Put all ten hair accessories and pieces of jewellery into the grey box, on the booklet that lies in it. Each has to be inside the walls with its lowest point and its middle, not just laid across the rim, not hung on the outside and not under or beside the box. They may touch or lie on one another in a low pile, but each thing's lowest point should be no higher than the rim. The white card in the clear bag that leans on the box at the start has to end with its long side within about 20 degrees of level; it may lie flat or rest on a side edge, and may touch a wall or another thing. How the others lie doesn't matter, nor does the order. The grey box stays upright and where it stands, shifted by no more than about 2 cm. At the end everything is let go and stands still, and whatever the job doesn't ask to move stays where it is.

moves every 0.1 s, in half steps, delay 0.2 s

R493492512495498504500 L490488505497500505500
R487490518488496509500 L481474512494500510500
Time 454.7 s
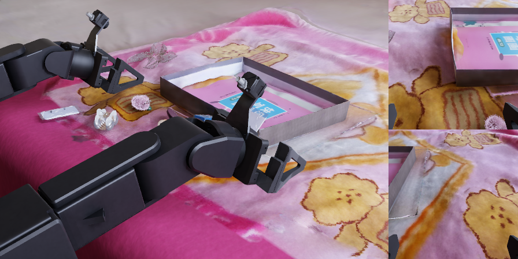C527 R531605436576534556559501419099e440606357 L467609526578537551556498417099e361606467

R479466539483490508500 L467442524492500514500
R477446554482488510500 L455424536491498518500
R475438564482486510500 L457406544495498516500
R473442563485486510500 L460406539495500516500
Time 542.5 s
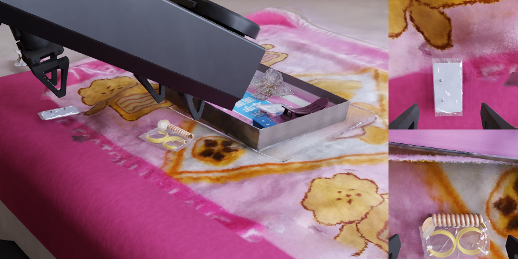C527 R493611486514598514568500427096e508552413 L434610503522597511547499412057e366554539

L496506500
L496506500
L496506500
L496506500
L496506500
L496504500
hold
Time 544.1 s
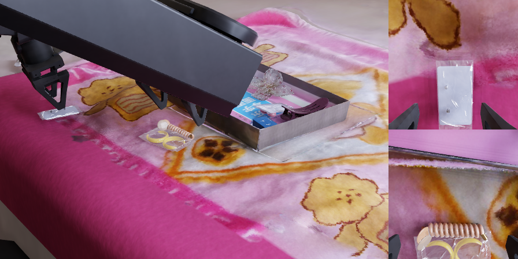C527 R494617486516597515570499429096e507554413 L433618505520597513547502412057e365556537

R500532496 L505522489
R497526493 L505514489
R495526492 L506514490
R493526496 L509516489
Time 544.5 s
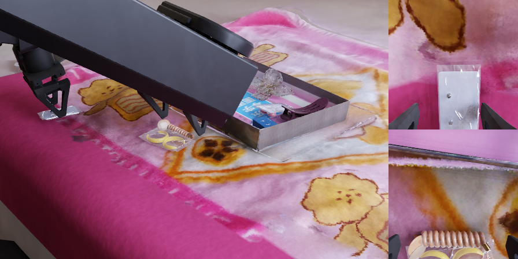C527 R495620485516598515569499428096e506557412 L432621506520597513547502412057e364558537

R494526494 L505516489
R494526494 L505512489
R494524499 L506512490
R493522496 L506510490
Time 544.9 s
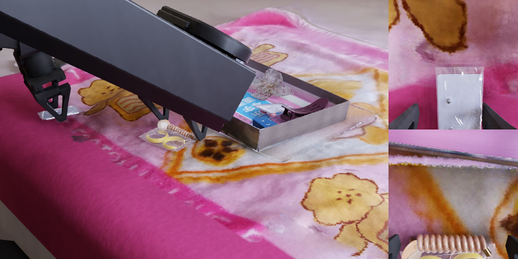C527 R495622485516598515569499428096e506558412 L432624506520597513547502412057e364558536

R490518497 L505508489
R489514498 L505508489
R489514498 L506510487
R489514498498500503495 L505510489498498499495
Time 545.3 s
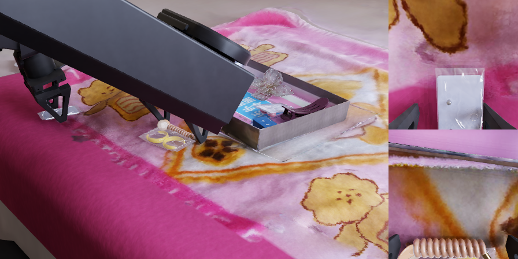C527 R495623485516598514569499428095e506559411 L433624506520597513547502412056e364559536

R489514498498500503495 L505510489498498499495
R491512499499500502491 L505510489498500499491
R493510500499500502491 L503510490497500501491
R491510499499500502491 L502510492497500501491
R491510499499502502491 L500510496499498502491
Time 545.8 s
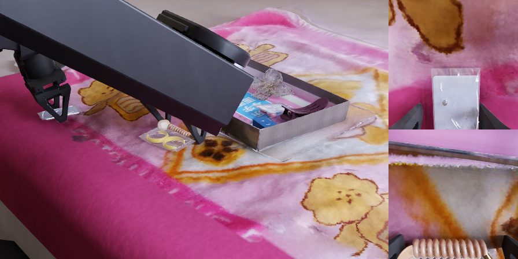C527 R495623485516598514569499428084e505559411 L433624505521597512547501412045e364559536

R491510499499502502491 L498510499499498502491
R490510501498500503491 L500510500500498500491
R490510501498500503491 L497510501500498500491
R490508501499500502491 L497510501499498502495
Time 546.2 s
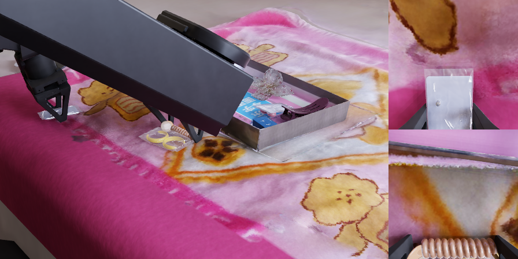C527 R495623485516598514569499428070e505559411 L434624504522597512546500411037e365560535

R490508501501500503491 L497510498499498502495
R490508501501500503495 L497510498499498502495
R489508498498500503495 L497510498499498502506
R489508498498500503495 L497510498
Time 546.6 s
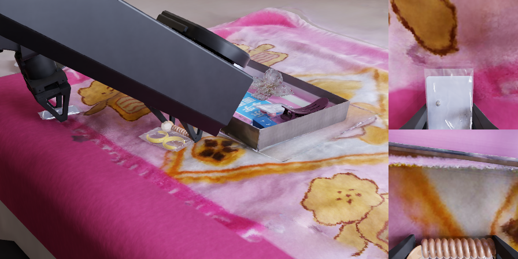C527 R495623485516598514569499428068e505559411 L434624504522597512547500411037e364560535

R491508499499500502505 L497510498
R491508499 L497510498
R491508499 L497510498
R490508501 L496510500
R491508499 L498508499
R491508499 L497508498
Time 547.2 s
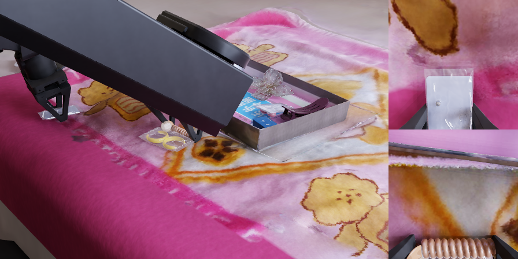C527 R495623485516598514569499428068e505559411 L434624504522597512547500412037e364560535

R491508499 L498504499
R491508499 L498500499
R491504499 L497494501
R491500499 L500490500
R494494499 L502482497
R494490499 L503474495
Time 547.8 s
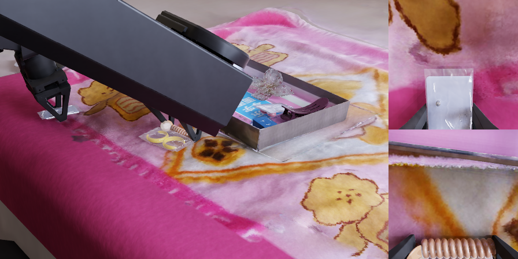C527 R495623485516598514569499428068e505559412 L433624505521597512548500412037e364560536

R497484501 L513450501500506496500
R501478503 L526424511502508492500
R500476504 L531416519505508491500
R510438511 L553420532505514489500
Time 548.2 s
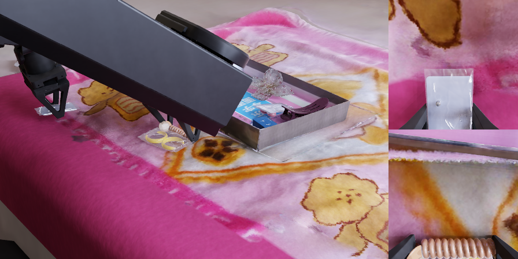C527 R494623484514598513568499427068e506558412 L434618505519598510548500412037e366557537

R520398517504500498500 L574424547507520485500
R546398535509504494500 L578440561507514485500
R557428541511506493500 L570460566508510486500
R560456536508510495500 L562476556508510491500
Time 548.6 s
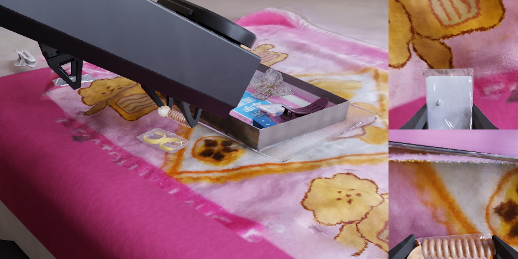C527 R496610487516598514568500427068e508553414 L446606512526596509536499407037e368550541

R543470526504508498500 L543482540506504494500
R548478536505508496500 L553482537505506491500
R556490546508510495500 L564486529503514490500
R570500547508514495500 L578484541505512489500
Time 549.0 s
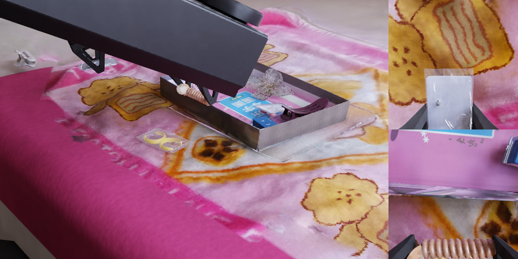C527 R504607492518597517565501424068e508548416 L453605520529595511530502405037e371546542

R550500530505510499500 L559482531503506490500
R537514516502510501500 L556486527503506490500
R527524517503506499500 L567488524503512490500e533510496
R525536517503506499500 L583486534505512489500e544510496
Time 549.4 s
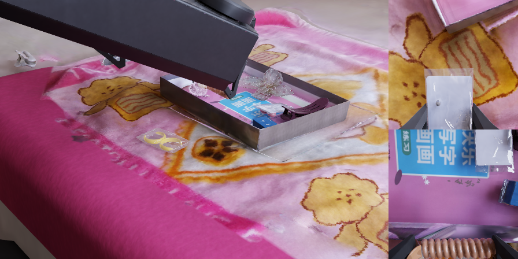C527 R514608499522596520561502421068e506549419 L463604527534593511523503403037e375546542

R512532507 L562484526506506490500
R507528500498504503500 L557484530508506491500
R506520501 L569484525508512491500
R502526504 L586484529509512489500
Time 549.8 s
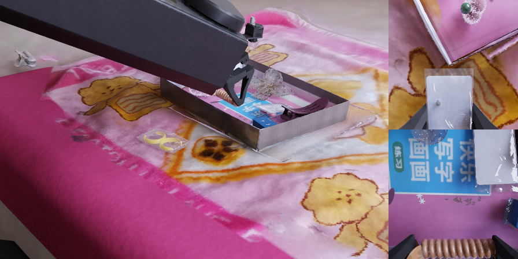C527 R517613502524595520560502420068e504551421 L474605532539592510517504401037e381547542

R499522502 L563486520508508491500
R498516499 L554494519506508494500
R500510500 L564496518509514494500
R499514502 L584490523510514492500
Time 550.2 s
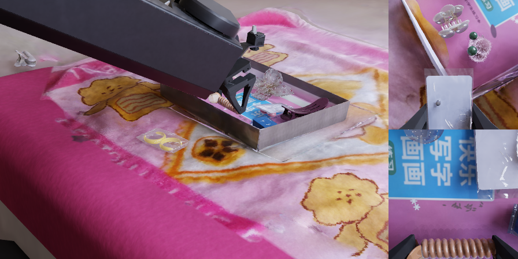C527 R517617502524595520560502420068e503553422 L487604537545589510509507401037e390546541

R497512501 L563488512506508494500
R497508501 L555492517508506495500e545504488
R499506502 L565494516509512494500e552504484
R499508502 L585490514506510490500
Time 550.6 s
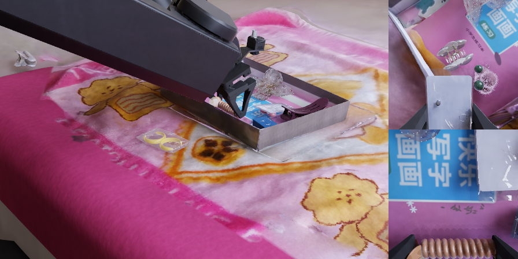C527 R518619502524595520560502420068e502554422 L498605541548587510502511401037e399546539

R497506501 L566482510508506491500
R496504500501502503520 L561484516507506492500
R497500501501502503520 L568496515509512494500
R496500502501502503514 L581500521510510495500
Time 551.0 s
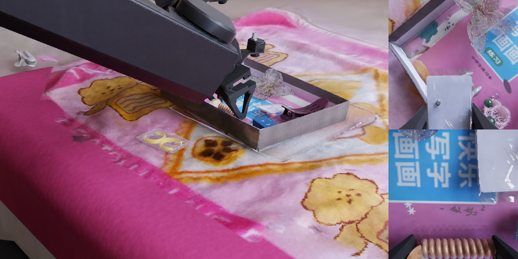C527 R518620502524595520559502420073e502554422 L508604543553584509498513401037e408546536

L560494506508508495500
L546514509508506498500
R499502502 L546536514509508496500
R500482500 L537546513507502500500
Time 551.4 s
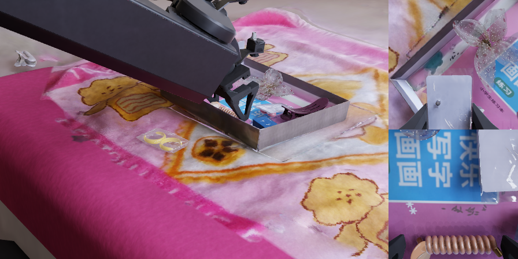C527 R517620502523595520559502419086e502554422 L521607546558581510492518402037e420544531

R500462500 L527536498
R495438497500484500495 L512524500
R493418496499470497495 L505522503
R504424486497462493491 L506514494
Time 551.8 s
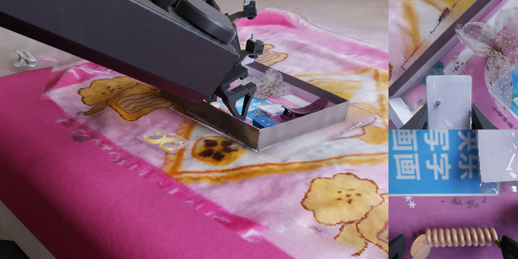C527 R513618502519597518561503421085e503552421 L524614547558581511492519402037e426545527

R505448477494462494493 L510510487
R493470473493460496495 L510504483503506499522
R491476473494460499500 L508502486503506499522
R495476474495462497500 L507500485502506501515
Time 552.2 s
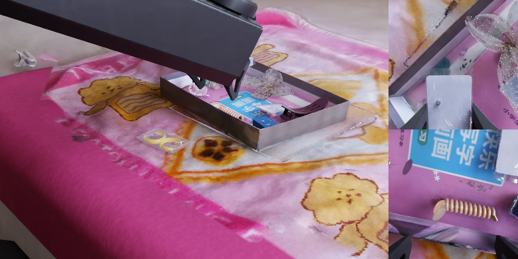C527 R509609499514597519580500440075e509546417 L524616549558580512493520402043e428545526

R498478476495462497500 L506502487
R495482474497460498500 L507482488
R495484474497462498500 L509462485
R500486472497466498500 L490442489503508499511
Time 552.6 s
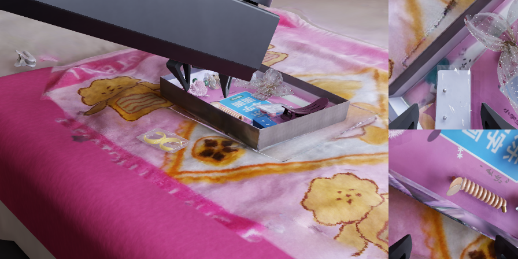C527 R504607495506598519595500470075e512542413 L524616548557582512492520402057e426545527

R500486477498470499500 L468432502503512499511
R502486480499476497500 L461432514503510499507
R505486480499478497500 L457448514503512502500
R504486481499476497500 L456460499503518502500
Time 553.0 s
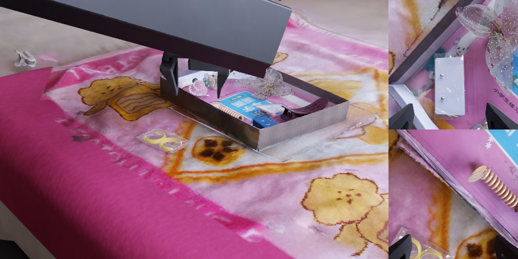C527 R501607493502598518599500488075e514540410 L516610551553584512488521403067e420543531

R505486480499476497500 L445472502504518505500e437498530
R510488483499486497500 L458478507505510503500e453502520
R509488485499486497500 L459484510503508502500
R503488483501478498500 L444494499503516507500
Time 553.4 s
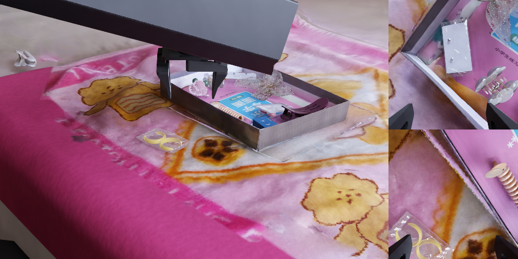C527 R498607490498599517600501506075e516538408 L506605554550586509479522405067e408541538

R504486481501476498500 L431492510505516508500
R511488481499486497500e512470488 L447494514506510506500
R512488484499486497500e511470490 L449500507503512507500
R506486483502478497500 L444502496502516508500
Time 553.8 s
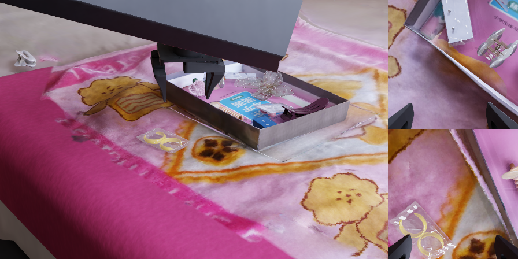C527 R496607489495598517598502518075e516537407 L495604558547588508474523406067e400539541

R505488480501478498500 L430500507505516510500
R511490481499486497500 L443500512505510508500
R513488487502486497500 L447498510505512508500
R508488484502478497500 L442498502504516509500
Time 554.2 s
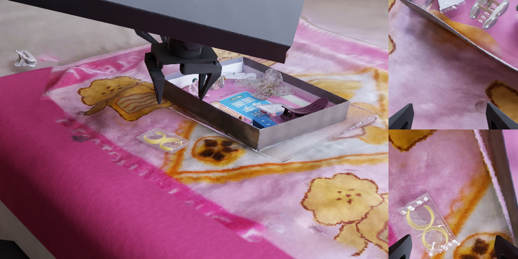C527 R493607486491598516595503532075e517535407 L484604560543590506466522409067e392537543

R508492479502476497500 L431498510505516510500
R514492485502486497500 L447494517506510506500
R514490485502486497500 L450494514504512505500
R509490482502480497500 L446494505505518508500e462492505
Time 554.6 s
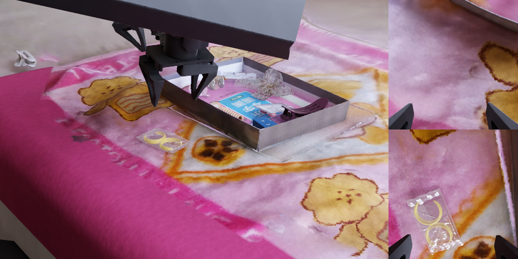C527 R490607485487598516589504546075e517534406 L472605563537593504458521412067e385534545

R510492480502478497500 L430496511505516510500e453490504
R514492485502486497500 L451490515502508504500
R514494485502486497500 L452494513502510504500
R510494483503480495500 L447494510503516507500
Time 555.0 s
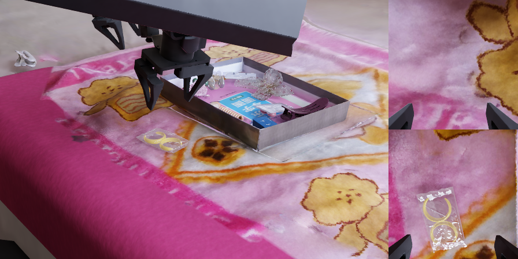C527 R487607483483597515580504560075e518533406 L459605566532595501449519416067e377532546

R511496481502478497500 L430494519504516509500
R515494483502486497500 L446492519504508505500
R519498488503490495500e507498485 L450494514503510507500
R514502485504486498500 L446494507502516508500
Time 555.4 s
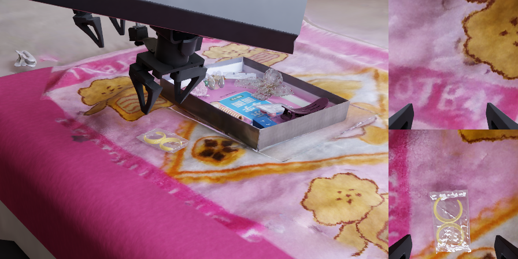C527 R485608481481597514570503571075e518533406 L448605569527596499442516420067e371529546

R508504486504486500500 L431494517504516509500
R513506487501494498500 L451488519504510505500
R516510489 L454488514502510504500
R514514488498500499500 L448490513503516507500
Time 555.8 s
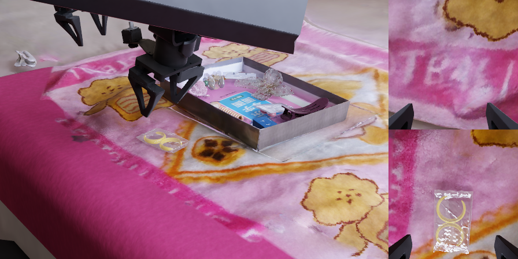C527 R485608480481597516563500577075e518533406 L437606571522597498436513424067e366527546

R514516488 L430492519504516509500
R513512489 L450490517503508507500
R512508491 L456490511501510505500
R512506491 L450490509500516504500
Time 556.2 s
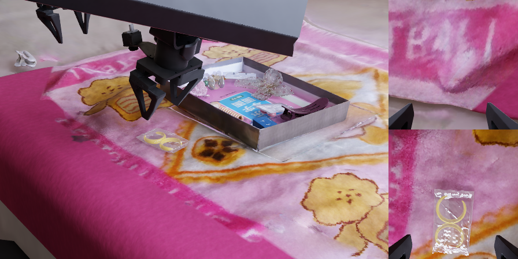C527 R485609480480597516563500578075e518533406 L425606575517599497430510430067e361525546

R511506490 L436492517502516508500
R511506490 L448490516503510507500
R511506490 L465492507501510503500
R511506490 L475492503501512503500
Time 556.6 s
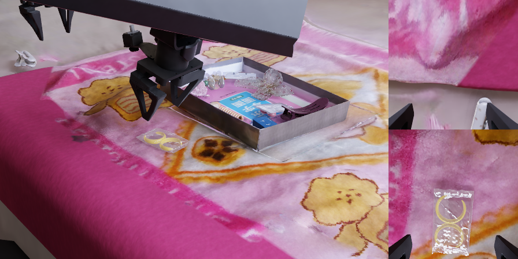C527 R485610480480597516563500578075e518533406 L414606578513599495424506436067e357522545

R511506490 L469492505501510505500
R511504490 L471492508502508504500
R510504492 L480494502501508503500
R507502497 L485494502502508504500
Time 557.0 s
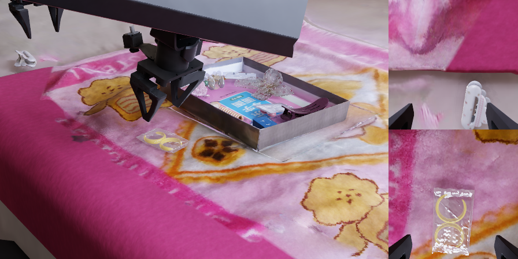C527 R486610479481597515563500578075e518533406 L408606579510599493421504439067e356520545

L487494502502506501500
L489492503502506501500
L485494502501506503500e497482501
L487492502502506501500
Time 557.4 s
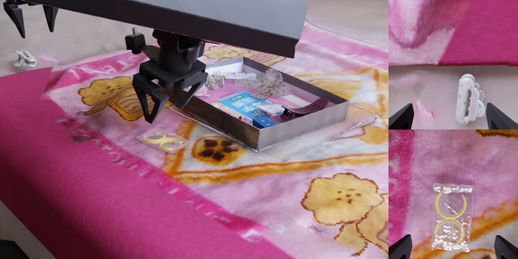C527 R486610479481597515563500577075e518533405 L405606580509599493420503441067e355519545

L492492502503506502500
L496494500
L502494497
L505494496
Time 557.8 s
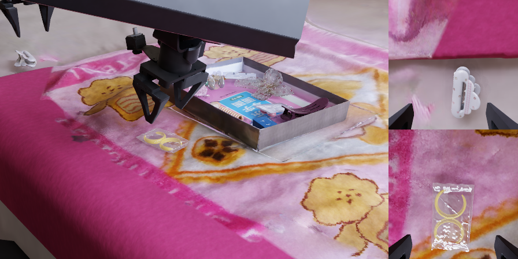C527 R487610479481597515563500577075e518533405 L403606581507599493419502442067e354517545

L505494496
L504494498
L504494498
L504494498
L504494498
L504494498
L504494498
L504494498
L503496499
L500496500
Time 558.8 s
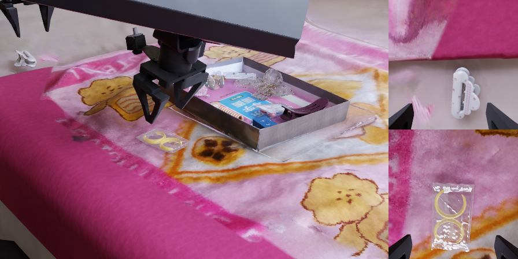C527 R487610479481597515563500577075e518534405 L403605580508599493418502442067e354517545

L500496500
L500496500
L500496500
L500496500
L500496500
L500496500
L500496500
L500496500
R497510498500502500500 L488504504
R494522494502506501500 L474514508501506503500
R491538492 L457530509499506506500
R490548489499504502500 L454542510499504506500
R496542491 L463550510500502507500
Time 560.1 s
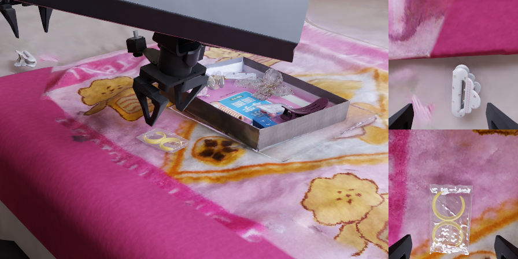C527 R486614479481597516565500576075e518536405 L401607581508599492416503446067e354518545

R500532496 L472552504500500507500
R502520501 L487540499
R502518501 L503534495
R500518500 L507532492
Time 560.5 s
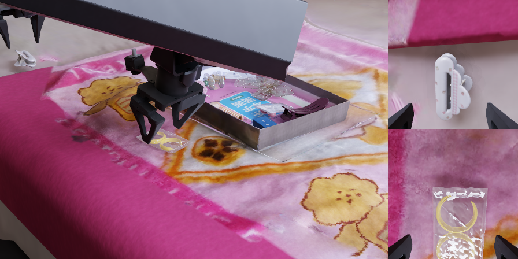C527 R486620477481597516567500575075e517540404 L395616584506600494416501445067e355520545

R496516500 L504530493
R493510503 L502522492
R492508505 L504518493
R492510505 L507520492
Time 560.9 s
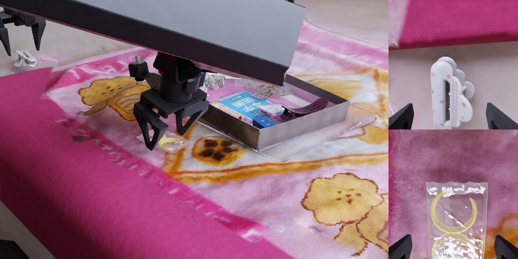C527 R487623477482597516567500574075e516541404 L394619584505600494416501445067e357522545

R491510504 L508522491
R491510504 L506522490
R490510505 L506520490
R490510505 L505516491
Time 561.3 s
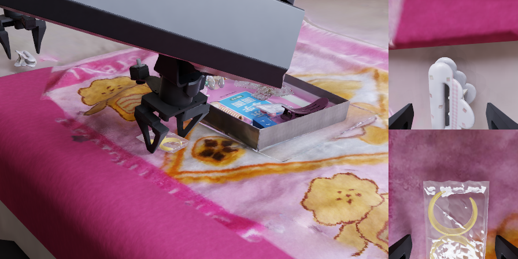C527 R487624477482597516567500574074e516541404 L395621584505600494416501446067e358523545

R490510505 L506512490
R488510504 L507510492
R488510504 L508510491
R488510504499498502495 L508510491497502501495
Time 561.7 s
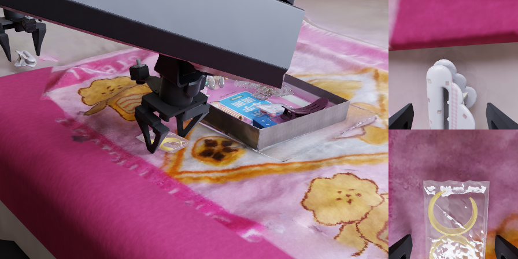C527 R487624477482597516567500574074e516541404 L394622584505600494416501445067e358523545

R488512504499498502495 L506510490497502501495
R489512503500498500491 L506510490497502501491
R487512502498498499491 L506510490497502501491
R486512501497498501491 L506510490497502501491
R487512502497498501491 L508508491497502501491
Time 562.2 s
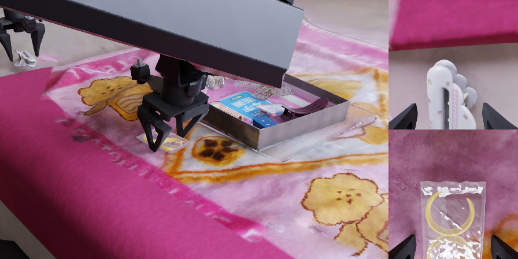C527 R487624477481597517567500575062e516541405 L395622584505600494416501445054e359524545

R488512500499500502491 L507506492497502501491
R488512500499500502491e495514501 L502502497500500500491
R489506498499500502491e495514501 L500502500500500500491
R489506498499500502491 L501500498498500499491
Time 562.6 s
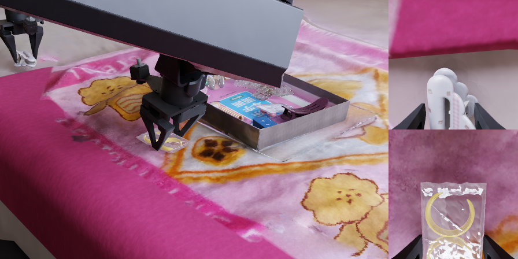C527 R487624477482597517567500575049e516542405 L395623583505600493416500446040e359524545

R489506498499500502491 L499500502500500500491
R489506498499500502491 L497500501501500503491
R488506497499498502495 L497500501501500503495
R489506498499498502495 L500500500500500500495
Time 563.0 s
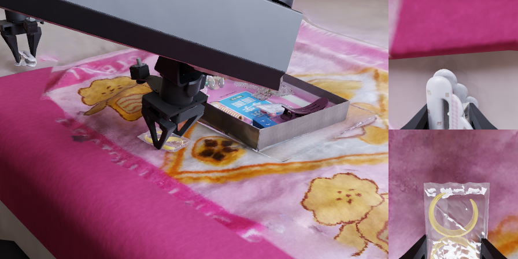C527 R487624478482597517567500574044e516542405 L396623583505600492416500446035e359524545

R489506498499500502495 L502500501500502500495
R489506498499500502506 L502500501502502501505
R489506498
R489506498
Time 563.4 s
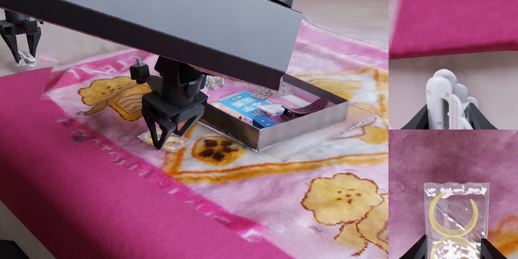C527 R487624478482597517567500574044e516542405 L395623583505600492416500446035e359524545

R489506498
R489506498
R489506498 L502500501500500500526
R489506498 L502500501500500500526
